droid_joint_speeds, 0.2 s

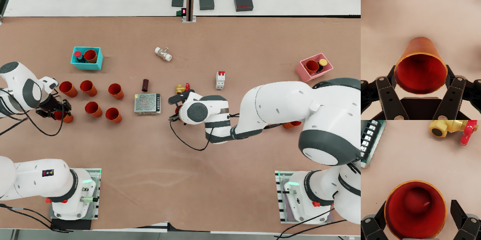R joints 59 33 -1 -117 -43 162 74, 344 32 43, 35 16 -92, 40 -92 -1, 88. L joints 11 -1 8 -159 0 147 0, 321 632 62, -16 -6 -99, 31 -95 0, 69. Camera -39 29 1061, 32 2 -95, 1 -100 -1

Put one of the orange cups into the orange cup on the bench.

[0.00, 0.00, 0.00, -0.01, 0.00, 0.01, 0.00, 0.00, 0.00, -0.02, 0.00, 0.02, 0.00, -0.03, -0.01, 0.68]
